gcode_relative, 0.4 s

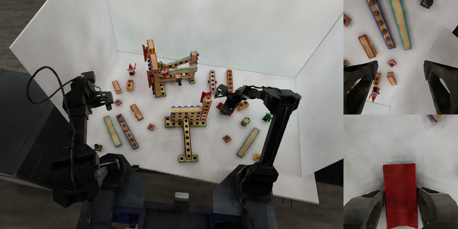R 420 -228 14, 16 21 -97, 77 -63 -1, 44. L 225 358 259, 17 5 -98, -30 96 0, 66. Camera -197 31 996, 50 3 -87, 7 -100 1

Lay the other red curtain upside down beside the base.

T1 G91 G1 X-0.6 Y-0.8 Z16.0 A0.0 B0.2 C0.0 S0.0
T2 G91 G1 X0.0 Y0.0 Z0.0 A0.0 B0.0 C0.0 S66.9
